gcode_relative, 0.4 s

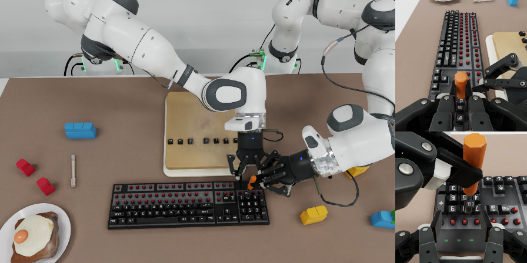R 672 158 60, 75 0 -66, -1 -100 -1, 56. L 696 157 131, 1 -80 -60, -100 -1 0, 14. Camera 1059 -31 876, -58 4 -81, 4 100 2

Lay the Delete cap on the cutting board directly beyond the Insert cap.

T1 G91 G1 X9.7 Y-1.2 Z-0.7 A-0.2 B-0.1 C0.2 S56.1
T2 G91 G1 X-0.7 Y-0.4 Z0.4 A0.0 B0.0 C0.0 S0.0
